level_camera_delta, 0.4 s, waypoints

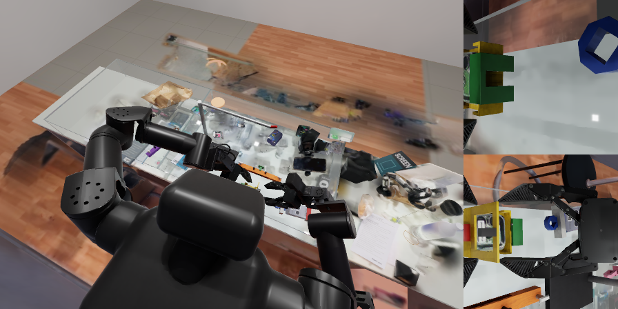R 140 808 284, -69 65 32, 43 1 90, 51. L 66 863 317, 55 79 -27, 43 0 90, 79. Camera 894, 0 86 51, 100 0 0

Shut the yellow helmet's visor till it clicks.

R488504506499499495501 L465507518507498514501
